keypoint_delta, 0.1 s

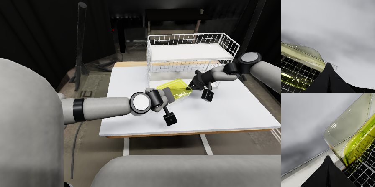R 241 436 464, -55 80 24, -82 -57 1, 0. L 92 450 389, 15 80 58, -90 35 -25, 0. Base. Camera 500, 0 72 70, 100 0 0

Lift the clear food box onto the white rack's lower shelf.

R519499501506500512506500516 L508500526513499498514499494 B500500500
